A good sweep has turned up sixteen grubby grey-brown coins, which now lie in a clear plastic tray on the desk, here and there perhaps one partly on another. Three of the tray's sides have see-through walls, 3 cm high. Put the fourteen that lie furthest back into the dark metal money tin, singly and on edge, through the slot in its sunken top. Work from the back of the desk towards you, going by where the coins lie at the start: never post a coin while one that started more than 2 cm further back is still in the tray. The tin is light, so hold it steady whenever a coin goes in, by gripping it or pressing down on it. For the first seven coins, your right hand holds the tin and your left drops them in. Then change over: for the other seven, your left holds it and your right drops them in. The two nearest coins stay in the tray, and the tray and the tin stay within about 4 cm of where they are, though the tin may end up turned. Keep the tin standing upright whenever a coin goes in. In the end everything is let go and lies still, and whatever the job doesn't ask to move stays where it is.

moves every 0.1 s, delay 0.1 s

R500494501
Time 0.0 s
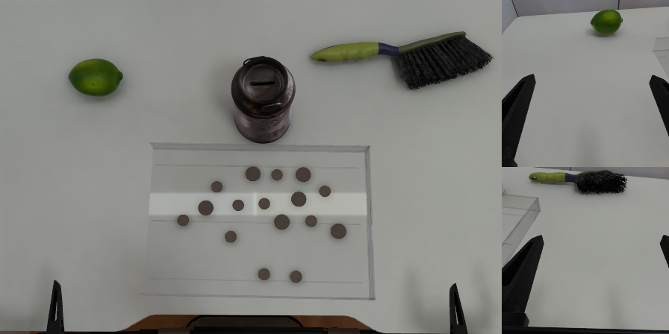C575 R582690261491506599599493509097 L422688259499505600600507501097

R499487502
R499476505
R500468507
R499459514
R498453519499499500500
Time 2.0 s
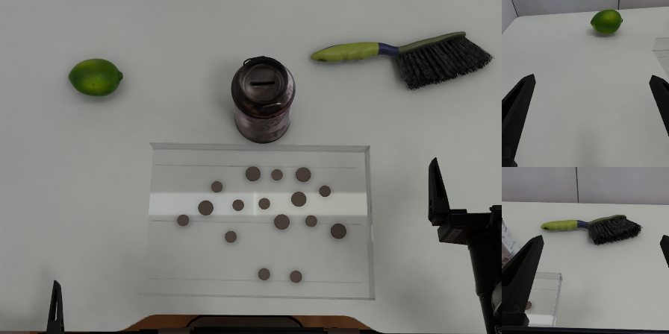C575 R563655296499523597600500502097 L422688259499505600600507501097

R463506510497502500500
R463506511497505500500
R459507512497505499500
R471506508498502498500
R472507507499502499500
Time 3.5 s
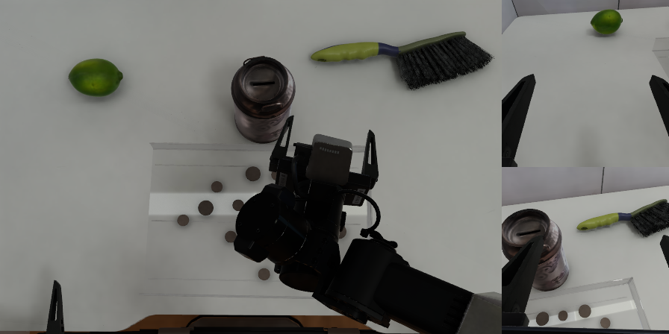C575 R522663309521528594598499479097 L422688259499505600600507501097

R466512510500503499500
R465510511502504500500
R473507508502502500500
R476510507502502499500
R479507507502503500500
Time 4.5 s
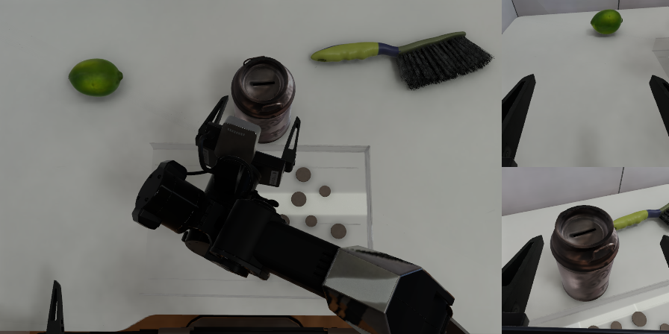C575 R503671317530523593595499469097 L422688259499505600600507501097

R491505504
R493505503500501500500
R496503504499501501500
R498504506
R499503506498501502500
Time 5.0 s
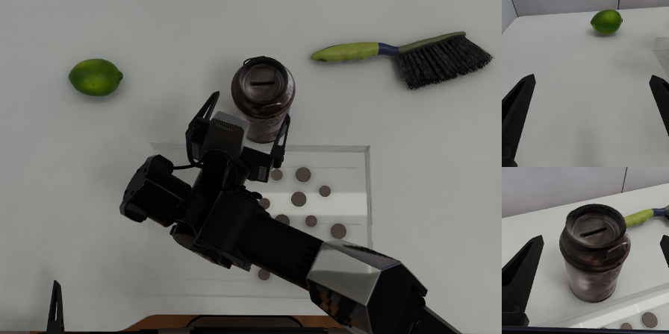C575 R500673319531524592595499468097 L422688259499505600600507501097

R500502504
R498501501
R499501500
hold
hold
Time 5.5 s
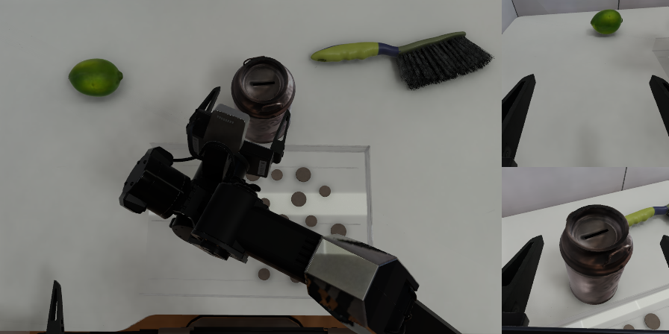C575 R501673320532525591594499467097 L422688259499505600600507501097

R501506504
R503512510
R507516516500499499495
R510516519500499500495
R511514519500500501491
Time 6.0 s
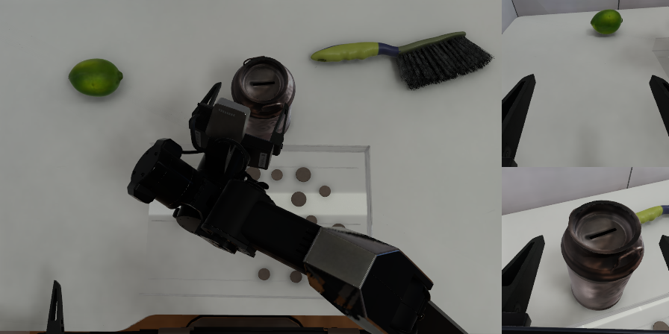C575 R501678324530525592595499469094 L422688259499505600600507501097

R510511519500501500493
R508508516500501500494
R506506512
R503504506
R501502502
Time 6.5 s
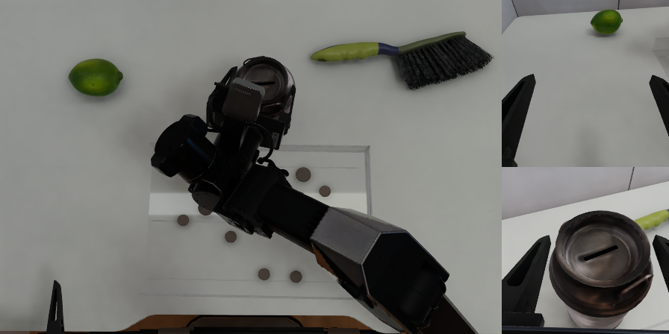C575 R505682332531525592595501468085 L422688259499505600600507501097

R499501500500499499475
R499501500500499499475
R500501500499500500486
R500501500499500500491
R500501500500500500491
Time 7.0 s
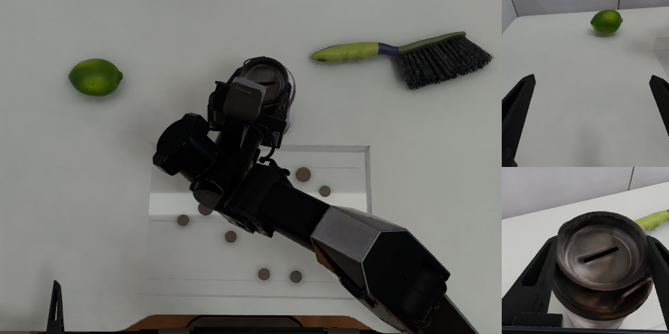C575 R505682332531526592595500468070 L422688259499505600600507501097

R500501500500500500491
R499499500500496500490
R499497500500492500490
R500499499500487500490 L500494501500500500460
R501499499500483500490 L500487503499500500460
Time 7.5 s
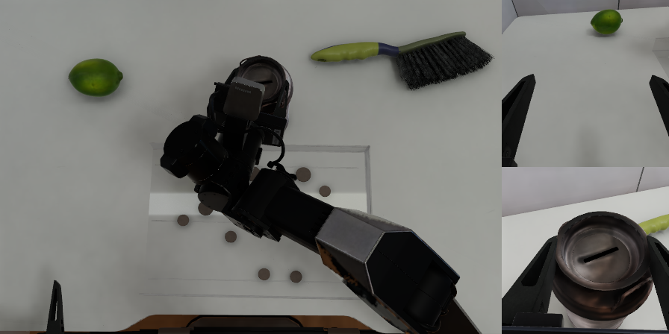C575 R503682333521526594598499479070 L422688259499505600600507501083

R502499499500482501490 L500475507499500500460
R502499499500483501490 L500468512498500500473
R501499498500485500490 L500467518496500500485
R501499498500487500490 L500470522494500499495
R501499499500489500490 L500473524493500499500
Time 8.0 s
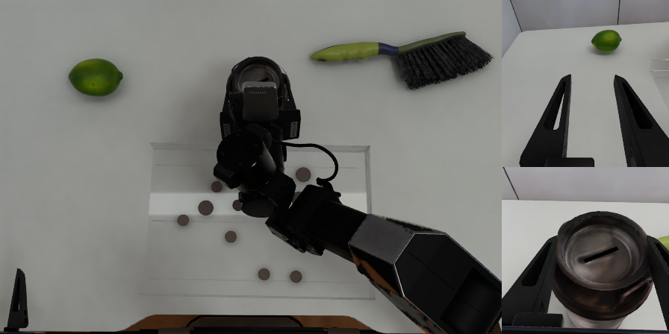C575 R502682332491526596600500509070 L422673264499505600600507501037

R501499500500489500490 L501476528492500499500
R500499500500489500490 L501478533492500498500
R501499499500489500490 L500481536491499498500
R501499499500493500490 L502490527492500499500
R501499499500492500490 L510497528490501498500
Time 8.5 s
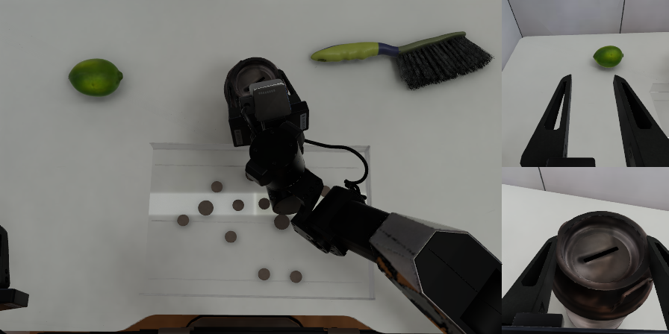C575 R501682332474526593596500527070 L422661276499514599600505501037

R498499499501489500490 L513501533488500496500
R500499500500489500490 L521500535488503496500
R500499500500487500490 L523510530487499497500
R499499499500484500490 L531516524486499497500
R500499500500485500490 L541520517486501499500
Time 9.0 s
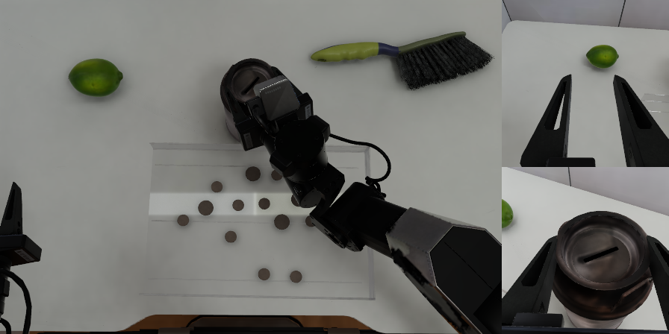C575 R499682331451526583586500551070 L428662288495530595600495506037

R500499500500486500490 L542520513488499500500
R501499501500489500490 L537519510490500501500
R501499501500490500490 L536520509491499502500
R500499500500489500490 L535521509492495502500
R499499500500489500490 L539522509492496503500
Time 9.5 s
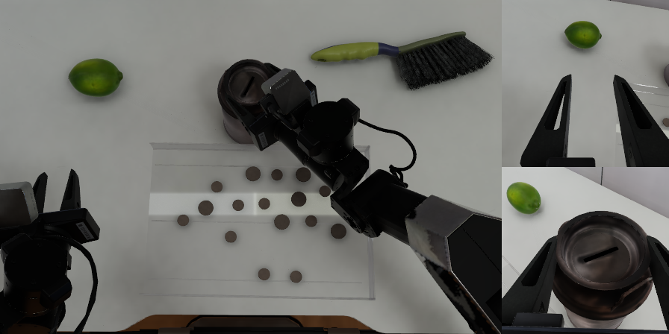C575 R498682331433526570572500569070 L443668293490542590598492515037

R500500500500489500490 L540525510492496504500
R499498501500489500490 L539526510493495504500
R499499502501490500490 L539527509493495504500
R500499502501494501490 L527521506494498504500
R500499502500493501490 L526521506495498505500
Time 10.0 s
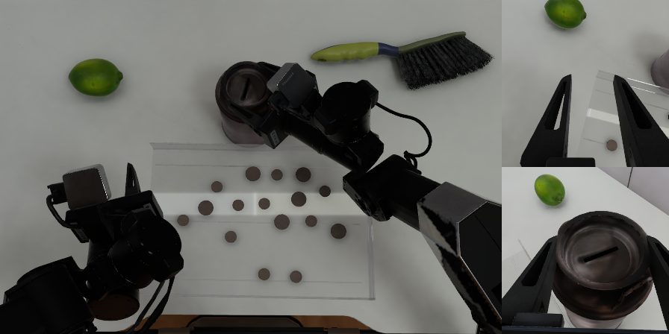C575 R497682330422526557559500581070 L457677296482550585597493524037

R499499501500490500490 L529522505495495503500
R500498502500490500490 L535525506495495503500
R500498503500494500490 L527522505495497504500
R500499502500493500490 L527523505495497504500
R499499501501490500490 L530524505495495502500
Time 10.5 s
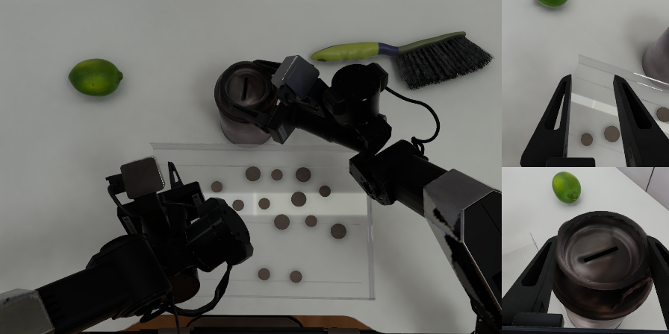C575 R497682330414526544546500589070 L468684299475555580594496533037

R500498502501489500490 L535527506495495502500
R501498503500493500490 L524522504496498504500
R501499502500492500490 L524523504495498503500
R500499501501488500490 L528523505494495501500
R500499502500490500490 L528521505495496501500
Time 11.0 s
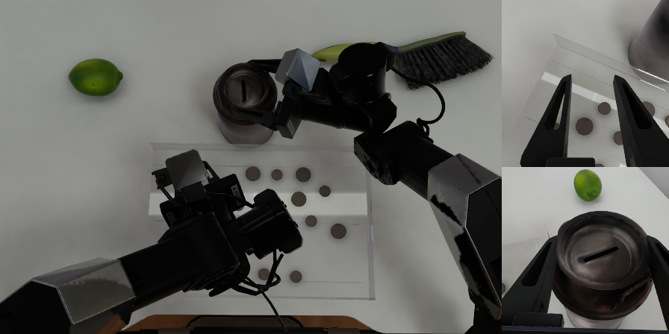C575 R496682329407526525526500597070 L481692302469560573591496542037

R500499503500489500490 L529527506494496502500
R500499501500485500490 L531529507494495501500
R501499504500490500490 L524523506496497501500
R501499504500491500490 L520527504495498501500
R500499501500489500490 L518526503495498500500
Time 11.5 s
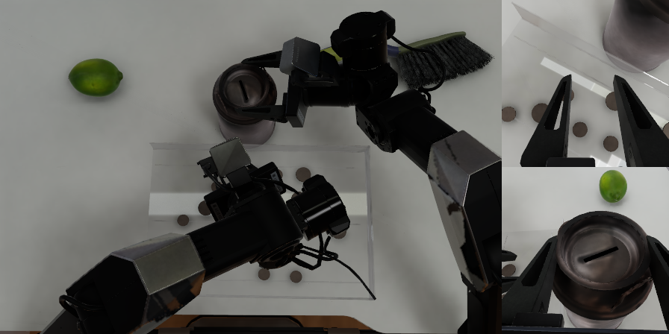C575 R496682328404526507507500600070 L492700304465565567588498547037

R500499503500490500490 L518522505496498499500
R500499504500495500490 L511516503497498501500
R500500503500496500490 L507516502498499501500
R501500501500496500490 L507516502498499500500
R500500501500496500490 L506514502
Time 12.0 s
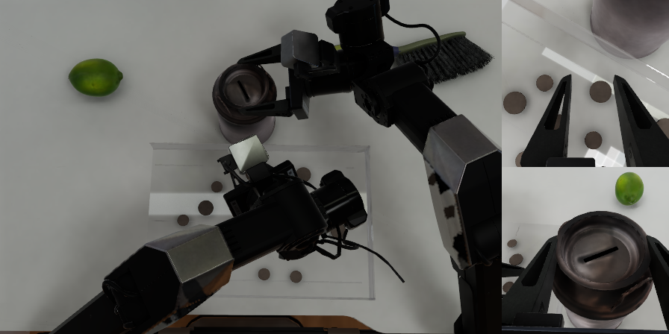C575 R496682328404526493492500600070 L498707306465569563587499550037

L505512502498499500500
R500501502500498500490 L503511501
R500502501 L502510501
R501503502 L501510501
R500503501 L501509501
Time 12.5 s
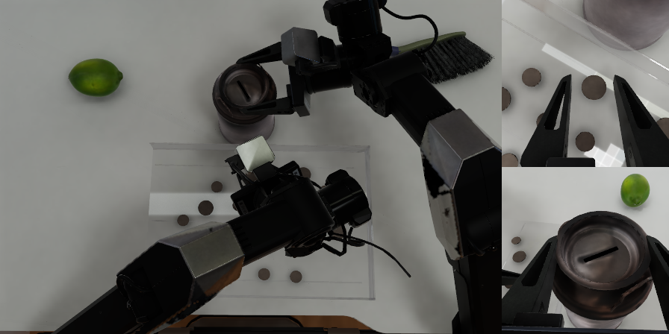C575 R496682329404526489489500599070 L500711306464570562586499550037

R500503501 L500507501
R500502501 L499505500
R500502501 L499503500
R500502501 L499502500
R500502501
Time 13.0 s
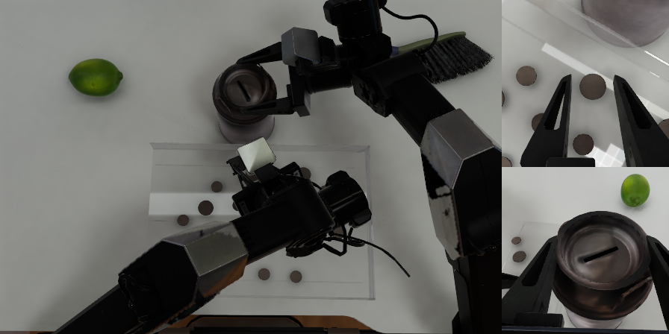C575 R496682329404525489489500599070 L500713306464570562586500550037

R500502501
R500502501
R500502501
R500502500
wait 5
L500504500
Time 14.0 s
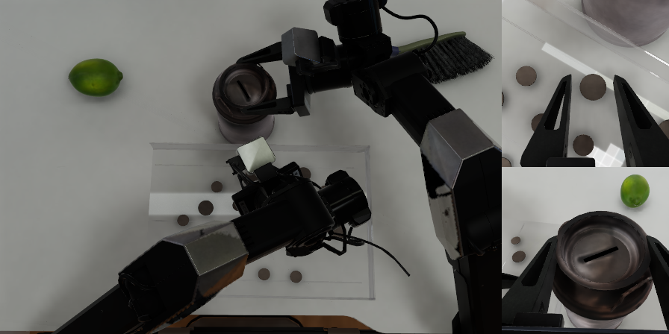C575 R496682329404525489489499599070 L500713306464570562586500551037

L501507500
L501508499
L501507499
L501508499
L501508499
